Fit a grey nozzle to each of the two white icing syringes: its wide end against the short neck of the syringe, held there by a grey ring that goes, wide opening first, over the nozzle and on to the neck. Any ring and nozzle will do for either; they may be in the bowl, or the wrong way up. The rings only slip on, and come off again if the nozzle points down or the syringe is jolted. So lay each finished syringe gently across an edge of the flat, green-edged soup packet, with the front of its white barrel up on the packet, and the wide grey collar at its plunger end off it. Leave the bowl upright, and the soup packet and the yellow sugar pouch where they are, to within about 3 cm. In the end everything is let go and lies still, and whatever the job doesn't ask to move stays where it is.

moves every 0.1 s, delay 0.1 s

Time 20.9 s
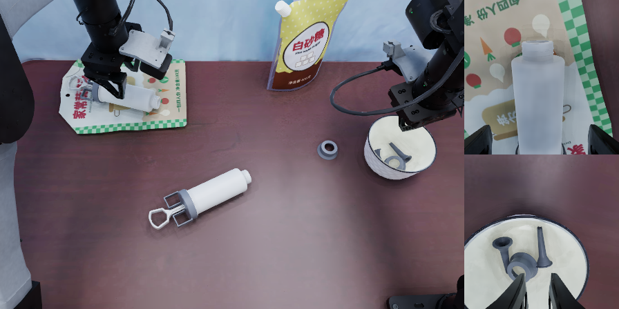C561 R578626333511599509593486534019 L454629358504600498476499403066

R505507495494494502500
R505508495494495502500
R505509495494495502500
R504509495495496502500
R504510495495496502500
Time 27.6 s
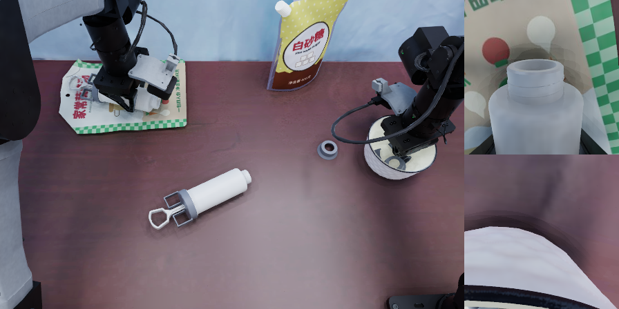C561 R582645332508600502592492539008 L454643358505600497476498403043

R500497501 L500499500500500500489
R500497501 L500499500500500500489
R500483500 L502480501502499500490
R499469499 L505461502503498500490
R497456498502500500500 L515449503509494498490
R495447500504499500500 L525441505516490496490
R492446497508498500500 L533447500520487494490
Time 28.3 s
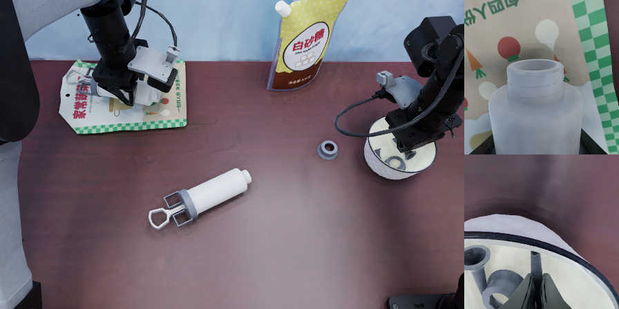C561 R582636332508600504592491538008 L457634359506600502479503402043

R488448494510497499500 L535457500522485492490
R490463493507497499500 L524474503516488493490
R486467500512496499500 L523479508517486491490
R484469505517496499500 L525479509519485489490
R478468508523495500500 L529475504522484486490
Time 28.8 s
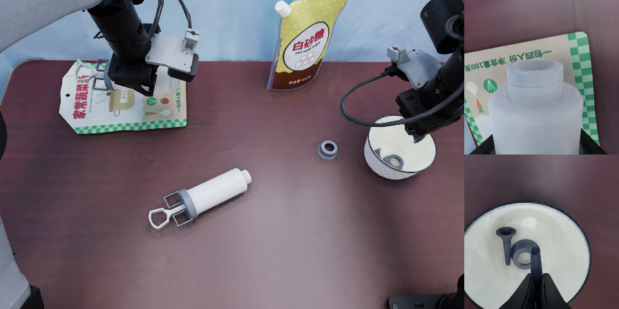C561 R577623331506599516591488540008 L466626354511598519494519402043

R476468512527495501500 L536467505525485484490
R476471516528497503500 L537464511526485481490
R475472519529497504500 L536467516525484479490
R473471521530498506500 L535470519524484477490
R472468523531498508500 L536471519523485476490
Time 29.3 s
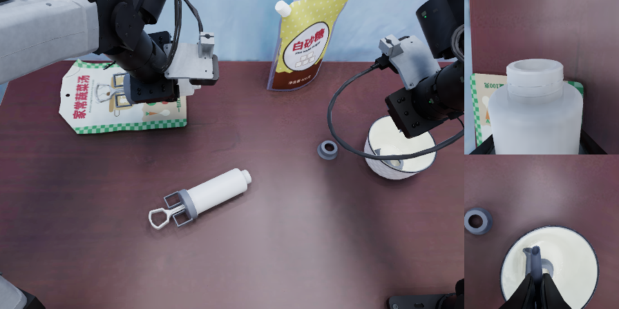C561 R567615331499590543588480544008 L478622350523589540513538408043

R470466527531499510500 L537469521522486474490
R468464529531499511500 L539465523522487472490
R466462530531499513500 L540463525522488471490
R465460531531499514500 L541462524521489469490
R464456531531499516500 L542460523520490468490
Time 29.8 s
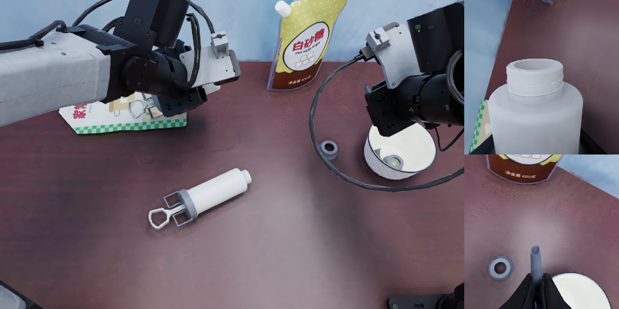C561 R554609338485573567588478542008 L491621352539573557538544418043

R463454532532498518500 L542458523520491467490
R462452531532498519500 L542458523519493466490
R462451530531498520500 L541460522518494466490
R461449530531498521500 L540466520515495466490
R461450529531498521500 L540469517514496466490
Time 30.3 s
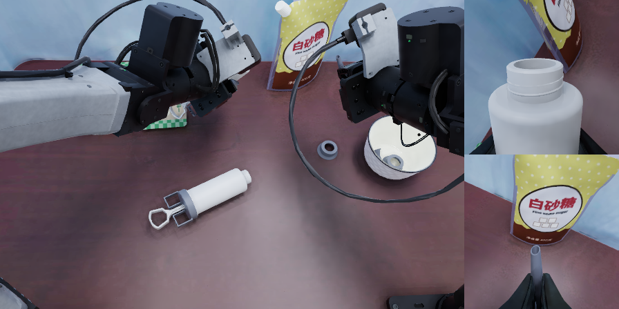C561 R542602345471550581589483542008 L503617355553552568555539427043

R464451525530498522500 L539469514513497466490
R466449522531498523500 L537467512514498465490
R469446517531498524500 L534465509513500464490
R473446512530498524500 L531464506513500465490
R481450506525499520500 L523464504512500472490
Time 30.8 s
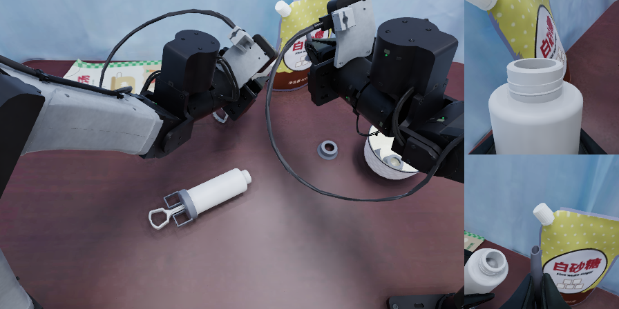C561 R528595353459520589589490544008 L516617357565527571567522429043

R486452502524499520500 L520463500512501473490
R489455498523499519500 L516467497510502474490
R489461497521499518500 L515471497510502475490
R493467496517499514500 L511474497508501480490
R497470496514500512500 L509473496508501482490
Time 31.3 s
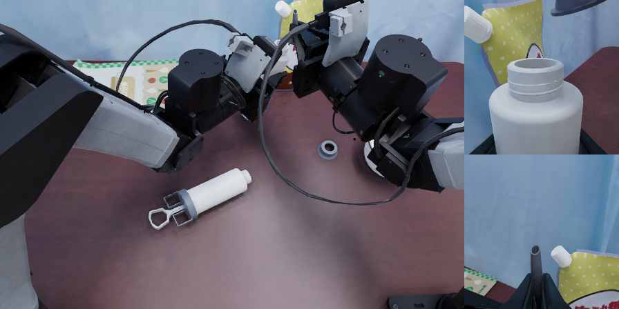C561 R523590354455500589589494545008 L522615356571511570569511429043

R499475495512500511500 L507472495508501483490
R499482495510500509500 L506475495508501483490
R498487495509500508500 L506480494507502484490
R498487495509500508500 L505481493507502485490
R498485495509500508500 L505479494507501486490
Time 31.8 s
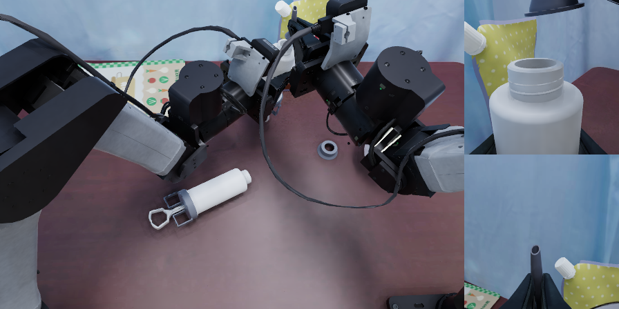C561 R523589353455492589589496545008 L524613355573501568568503427043

R499484495508500507500 L504478495507501487490
R500483496507500507500 L503479496507500490490
R500483496506501506500 L501481498506500492490
R499485497506501505500 L500482498506499493490
R499487497505501505500 L500484499506499493490
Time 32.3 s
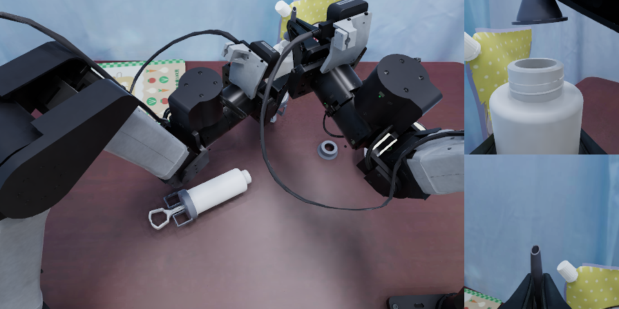C561 R522588353455488588589497545008 L525611354574496567567501426043

R500487497505501504500 L500484499506499494490
R501488498504501504500 L500486499505499494490
R502491499503501503500 L499488500504499496490
R501494499 L499491500503499497490
R500497499 L499495501
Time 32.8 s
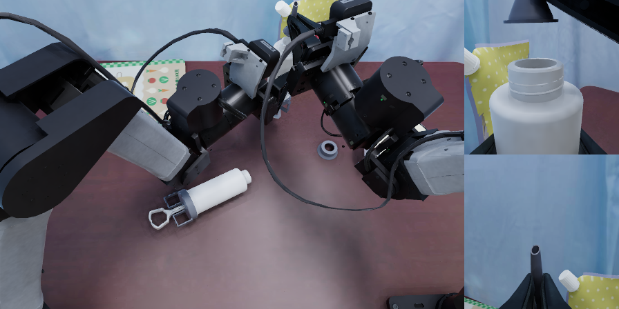C561 R523585352456483588589499545008 L525608353574490567567501426043

L499498501
hold
hold
L500502501
L500502501
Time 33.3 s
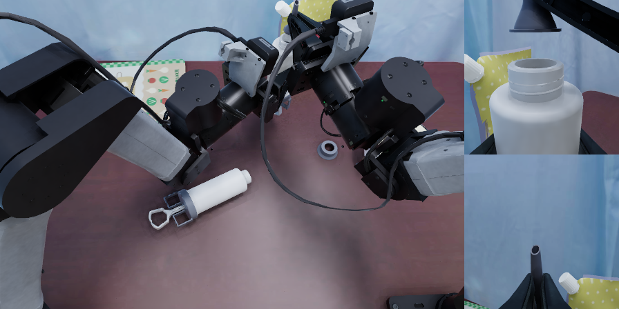C561 R522585352456483588590499544008 L525607353573488567568501427043

L500502500
hold
hold
hold
hold
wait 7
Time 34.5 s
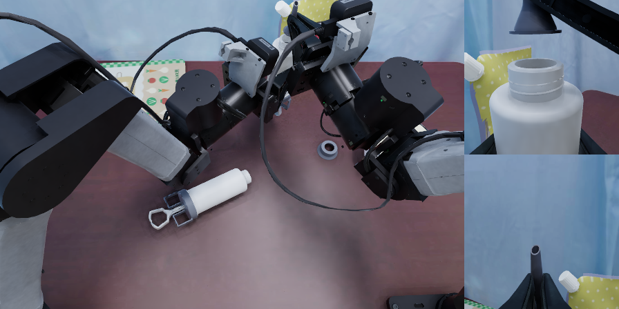C561 R522586352456483588590499545008 L525607353573489567568501427043

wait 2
R500502500
R500505500
R499508499
R499510499
R499510500
R499509500
R499506500
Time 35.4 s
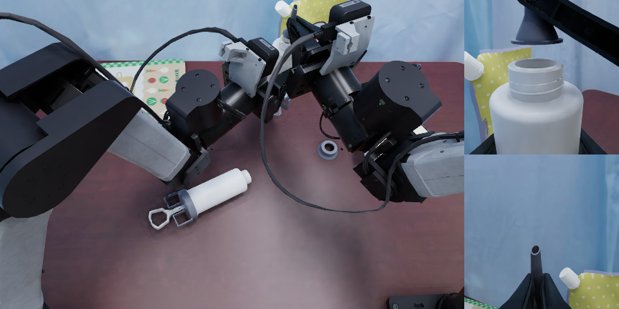C561 R522587352456483588589499545008 L525607353573489567568501427043

R499505500
R499506500
R499506500
R499506500
R500503500
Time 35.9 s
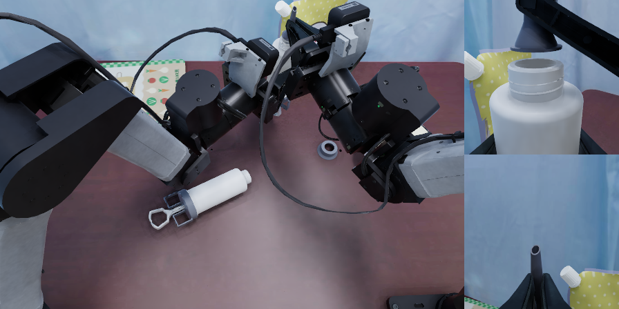C561 R522588352456483588589499545008 L525607353573489567568501427043

hold
hold
hold
hold
hold
